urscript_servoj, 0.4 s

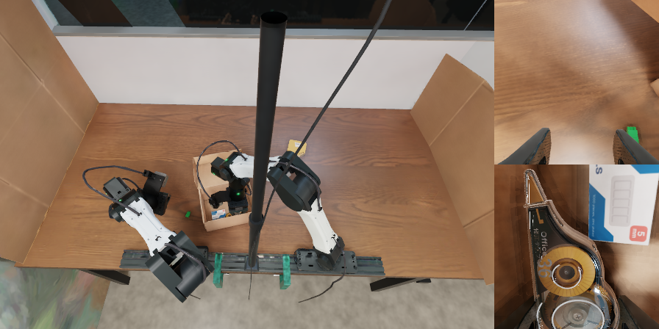R joints 55 125 86 -63 -18 -51, 168 62 32, -35 3 -93, 92 21 -34, 47. L joints 46 51 31 -50 35 57, 185 317 129, 62 -17 -77, -26 -96 1, 39. Camera -198 18 945, 54 1 -84, 2 -100 1
servoj([0.9557, 2.1775, 1.5068, -1.1026, -0.3119, -0.8834]) # right
rq_move(124) # right
servoj([0.7996, 0.8835, 0.5325, -0.8737, 0.6068, 0.9876]) # left
rq_move(145) # left

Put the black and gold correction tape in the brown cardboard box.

servoj([0.9608, 2.1851, 1.4612, -1.0519, -0.3112, -0.8780]) # right
rq_move(87) # right
rq_move(147) # left
